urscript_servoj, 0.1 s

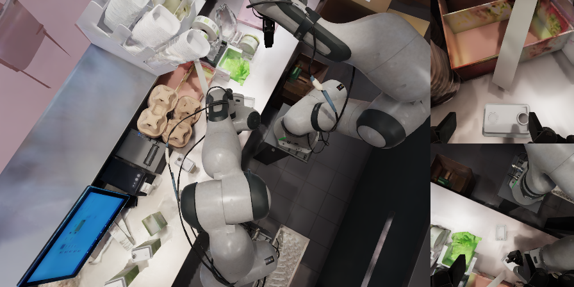R joints -24 -37 5 -122 0 71 135, 260 -389 492, -23 2 -97, -40 91 12, 74. L joints -43 29 -15 -121 88 152 -114, 365 -220 66, 55 -18 -82, -35 -94 -3, 89. Camera 185 125 1210, 8 -16 -98, -88 -47 0
servoj([-0.4107, -0.6509, 0.0864, -2.1214, 0.0024, 1.2479, 2.3565]) # right
rq_move(45) # right
servoj([-0.7444, 0.5030, -0.2672, -2.1070, 1.5410, 2.6604, -1.9982]) # left
rq_move(1) # left

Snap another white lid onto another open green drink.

servoj([-0.4107, -0.6494, 0.0864, -2.1214, 0.0024, 1.2479, 2.3565]) # right
rq_move(44) # right
servoj([-0.7466, 0.5357, -0.2673, -2.0625, 1.5631, 2.6871, -2.0151]) # left
